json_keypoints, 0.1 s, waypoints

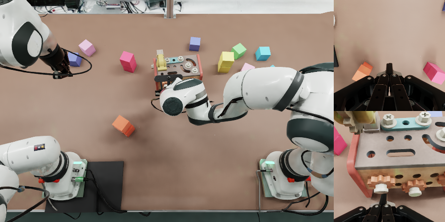R 370 26 118, 59 5 -81, 8 -100 0, 1. L 330 422 341, 0 0 -100, 100 1 0, 1. Camera -87 27 1040, 35 0 -94, 0 -100 0
{"right": {"points": [299.0, 19.6, 215.0, 368.7, 36.2, 118.2, 370.4, 15.7, 118.1]}, "left": {"points": [330.3, 421.8, 461.3, 340.4, 422.1, 341.3, 319.7, 421.8, 341.3]}}

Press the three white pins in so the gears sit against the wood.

{"right": {"points": [305.0, 24.2, 216.3, 374.8, 40.5, 119.6, 376.7, 20.5, 119.6]}, "left": {"points": [331.4, 422.2, 460.6, 340.7, 422.3, 340.6, 320.7, 422.1, 340.7]}}
